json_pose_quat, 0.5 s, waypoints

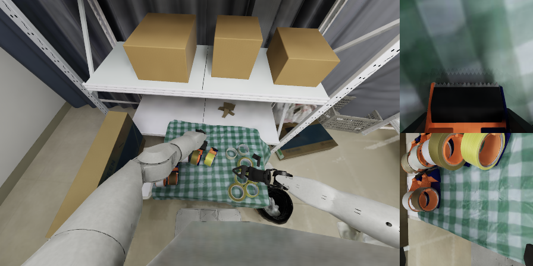R 353 -151 262, 34 66 -67, 0 -71 -70, 89. L 593 66 41, 3 -2 -100, -30 -95 1, 57. Base. Camera 161 60 1007, 51 1 -86, 0 -100 -1
{"right": {"position": [0.353, -0.151, 0.262], "rotation": [0.374, -0.911, 0.064, -0.160], "gripper": 0.089}, "left": {"position": [0.593, 0.066, 0.041], "rotation": [0.007, 0.988, -0.153, 0.014], "gripper": 0.057}, "base": [0.000, 0.000, 0.000]}

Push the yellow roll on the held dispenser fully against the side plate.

{"right": {"gripper": 0.090}, "left": {"position": [0.588, 0.066, 0.038], "rotation": [0.008, 0.988, -0.152, 0.010], "gripper": 0.040}}
